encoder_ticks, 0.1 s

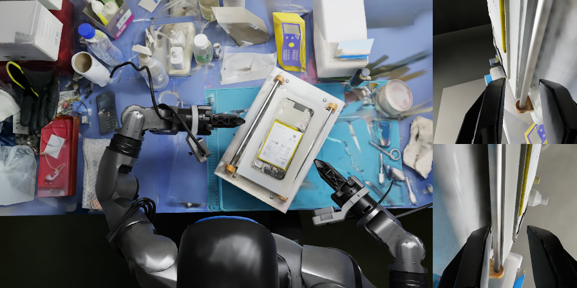R joints 40 -46 -27 -31 -51 -45 -4, 173 -169 134, 73 60 -32, 17 29 94, 23. L joints -59 47 -37 23 54 -72 6, 271 -5 136, -1 -96 -29, 16 29 -94, 23. Camera 145 -12 847, 11 8 -99, -3 -100 -8
2507,1526,1735,1695,1467,1532,1997,23,1379,2586,1624,2310,2657,1227,2119,23

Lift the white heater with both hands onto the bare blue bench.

2456,1530,1791,1685,1460,1575,2042,23,1382,2560,1612,2298,2646,1261,2088,23
